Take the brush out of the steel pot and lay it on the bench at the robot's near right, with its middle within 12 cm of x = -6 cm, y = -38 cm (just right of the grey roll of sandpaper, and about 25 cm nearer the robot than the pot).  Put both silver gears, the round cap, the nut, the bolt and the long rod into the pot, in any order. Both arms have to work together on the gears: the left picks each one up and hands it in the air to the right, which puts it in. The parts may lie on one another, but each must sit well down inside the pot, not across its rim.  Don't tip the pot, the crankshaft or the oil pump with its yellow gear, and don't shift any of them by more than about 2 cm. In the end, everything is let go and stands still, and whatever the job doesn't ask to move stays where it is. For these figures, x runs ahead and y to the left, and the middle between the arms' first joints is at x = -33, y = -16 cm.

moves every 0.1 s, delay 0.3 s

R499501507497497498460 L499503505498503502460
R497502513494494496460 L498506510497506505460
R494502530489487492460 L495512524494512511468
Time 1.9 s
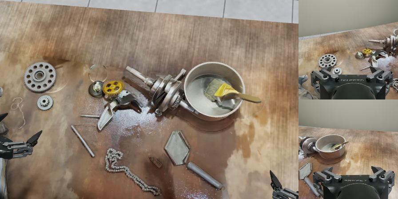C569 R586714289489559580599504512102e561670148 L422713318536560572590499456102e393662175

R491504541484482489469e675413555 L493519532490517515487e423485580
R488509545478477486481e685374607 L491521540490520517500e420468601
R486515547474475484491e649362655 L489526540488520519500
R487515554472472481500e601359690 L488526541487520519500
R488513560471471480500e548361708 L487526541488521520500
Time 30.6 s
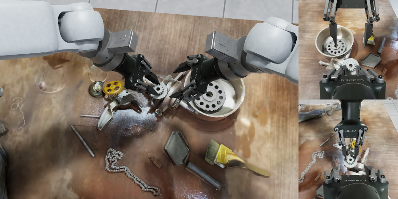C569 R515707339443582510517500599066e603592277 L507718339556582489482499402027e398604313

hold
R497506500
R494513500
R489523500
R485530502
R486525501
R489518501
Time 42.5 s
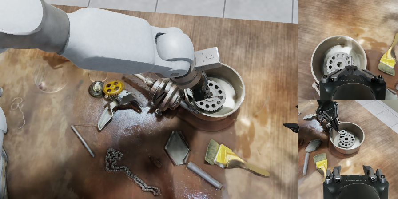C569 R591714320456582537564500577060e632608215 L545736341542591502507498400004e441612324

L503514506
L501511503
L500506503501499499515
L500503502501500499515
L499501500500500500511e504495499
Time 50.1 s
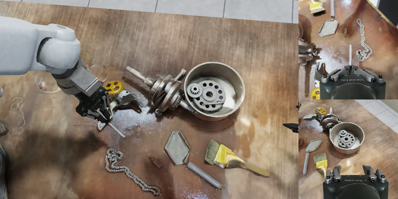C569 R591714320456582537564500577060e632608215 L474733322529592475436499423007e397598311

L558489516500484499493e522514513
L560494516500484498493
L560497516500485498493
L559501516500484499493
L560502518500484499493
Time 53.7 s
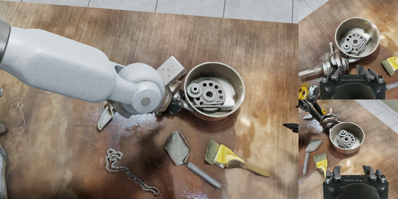C569 R591714320456582537564500577060e632608215 L515726335531591528567500426032e418607321

L498537502499497500500
L505528509
L502518510
L502508505e509498502
L500503502e506495501
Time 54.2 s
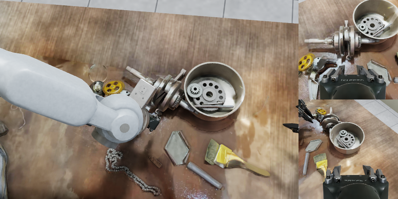C569 R591714320456582537564500577060e632608215 L502740330523592532582499442032e412615321

L500500502
hold
hold
L501508504
L503515506
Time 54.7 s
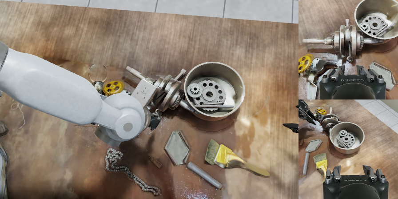C569 R591714320456582537564500577060e632608215 L502741331523592532582499443032e415616322

L505528510
L508536514e525515505
L505532514e526509505
L503523513
L502515508
L501510504
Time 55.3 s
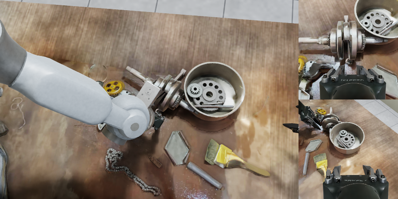C569 R591714320456582537564500577060e632608215 L505753334524592532582499442032e421621323

L501505503500500500467e511495501
L500502501500500500467e510494501
L500499503501500500478
L500500501500500500479
L500500500500500500479
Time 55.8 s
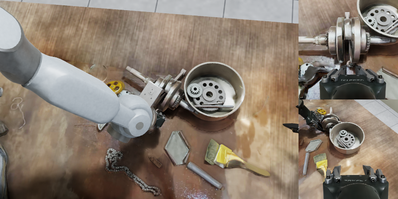C569 R591714320456582537564500577060e632608215 L506759337524592532582499443022e427622324

L498500497
L496499494
L494498491
L494496491e503490500
L496487495e503483500
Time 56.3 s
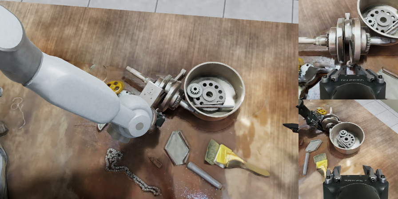C569 R591714320456582537564500577060e632608215 L506759337524592532582499443022e427621324

L500479498
L502462501
L502449501
L505448503
L505454502
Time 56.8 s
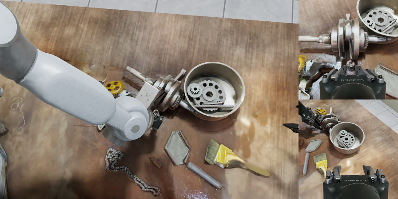C569 R591714320456582537564500577060e632608215 L504752334523592532582499443022e426614324

L502470501
L502481501
L500492499e494499499
L500497500e495503500
hold
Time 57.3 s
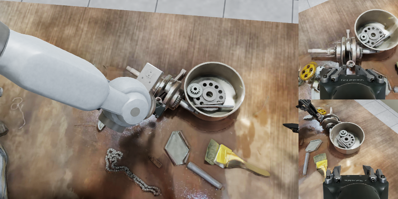C569 R591714320456582537564500577060e632608215 L505731336524592532582499443022e420601321

hold
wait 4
L507495503500504500490
L515490508500507500490
L534485523502515499490
L549484532502521498490
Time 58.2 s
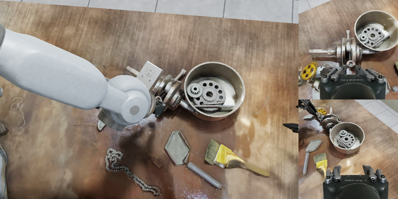C569 R591714320456582537564500577060e632608215 L505730336524592532581499442022e420600320

L555491540502522498490
L557499544503522498490
L552519540502517499490
L547533536501513499490
L533545526501506500490e536545505
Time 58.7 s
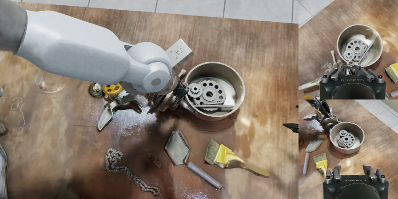C569 R591714320456582537564500577060e632608215 L526725346535591522556498417022e429600321

L521549522e528547502
L514540511
L511527508
L506515508
L502512504
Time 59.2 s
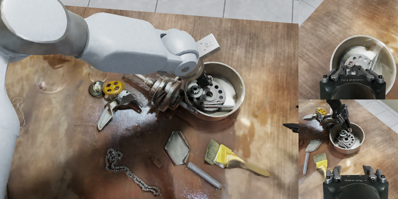C569 R591714320456582537564500577060e632608215 L544745358539591517542499409022e448617324

L501506503500500499514
L501502502500500500509
L501499502500500500506
hold
hold
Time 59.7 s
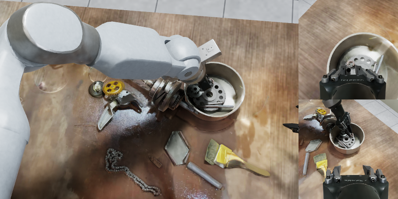C569 R591714320456582537564500577060e632608215 L546752360539590517542499409026e452623324

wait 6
L498493499
L495485498500501500500
L488467495500503501500
L484454491500504501500
L477449490500504501540
